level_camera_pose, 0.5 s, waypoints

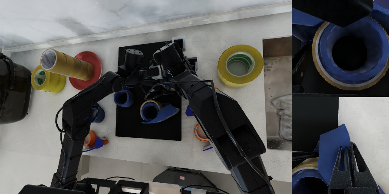R -86 652 214, -1 81 58, 100 1 0, 3. L -143 682 149, 77 64 4, 6 -1 -100, 100. Camera 719, -34 93 11, 94 34 0
R479663304499581558600501500003 L464671287577564504506499400100

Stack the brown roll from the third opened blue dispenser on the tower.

R479664303500582558600501500000 L464671287576565505507499400052
